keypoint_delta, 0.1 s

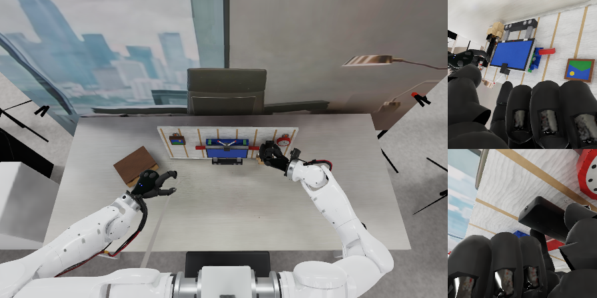R 176 1023 532, 0 33 94, 100 5 -1, 32, tips -21 -125 195, -12 -167 195, -19 -118 105, -9 -115 98, 5 -116 88. L -204 954 342, 85 52 6, 3 -15 99, 32, tips -23 135 201, -15 170 194, -13 122 113, 1 121 103, 13 122 91. Camera 1233, -1 89 45, 100 2 0

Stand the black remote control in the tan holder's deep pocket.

R500506500533502499469498500t500500500m500500500 L500500500500499505500501496t501500500i500500500r500500500l500500500
